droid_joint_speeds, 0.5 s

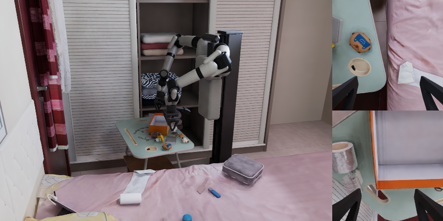R joints -87 70 -121 -113 -43 -6 -31, 261 -263 112, 16 0 -99, 46 89 8, 67. L joints -80 59 -89 -96 -56 -55 -32, 356 238 183, 1 0 -100, 14 99 0, 79. Camera 927 1695 851, -33 -88 -34, -94 35 0

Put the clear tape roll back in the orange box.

[0.14, 0.26, 0.07, 0.11, -0.28, -0.25, 0.06, 0.25, 0.00, 0.00, 0.00, 0.00, 0.00, 0.00, 0.00, 0.11]
